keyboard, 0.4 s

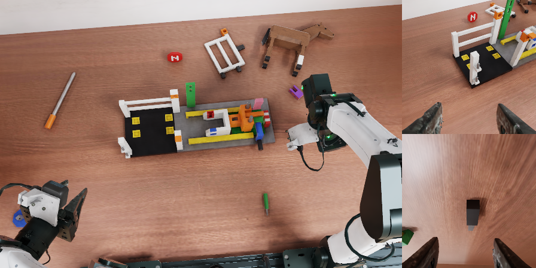R 361 839 287, 47 88 6, -16 1 99, 43. L -255 692 120, 33 45 83, 93 0 -37, 40. Camera 910, 1 94 33, 100 -1 0

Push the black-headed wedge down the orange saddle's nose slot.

R> w1 x1 L> x1
